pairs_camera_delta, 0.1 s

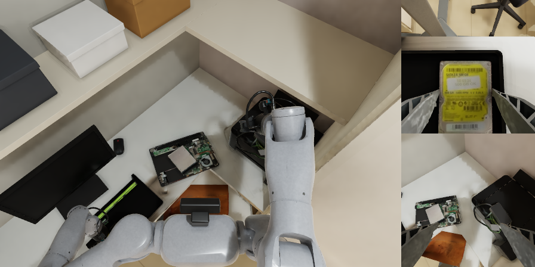R 188 -35 849, -11 -7 99, 99 -13 10, 82. L -423 496 1141, 19 64 75, -66 65 -39, 69. Camera 1260, 1 -51 -86

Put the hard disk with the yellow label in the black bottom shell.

L: position x=+0 y=+2 z=+4 rotation rx=+0.2 ry=-0.1 rz=+0.0 grip=-11
